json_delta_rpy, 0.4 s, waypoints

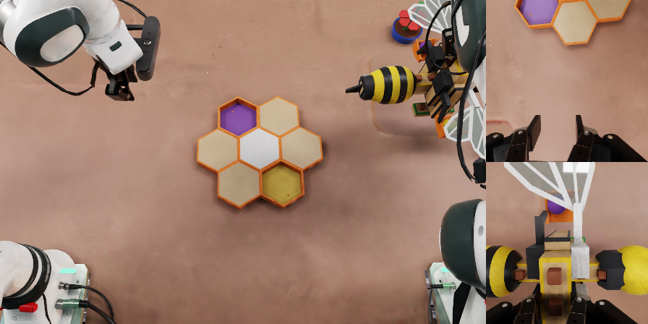R 423 -441 314, -5 -1 -100, 7 -100 0, 32. L 377 279 289, 0 0 -100, -100 8 0, 45. Camera -89 19 1042, 36 1 -93, 0 -100 -2

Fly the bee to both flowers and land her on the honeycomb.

{"right": {"position": {"x": -35.0, "y": 157.6, "z": -34.4}, "rotation": {"roll": 0.9, "pitch": -1.7, "yaw": 9.3}, "grip": 0.00}, "left": {"position": {"x": 0.1, "y": 0.2, "z": 0.0}}}
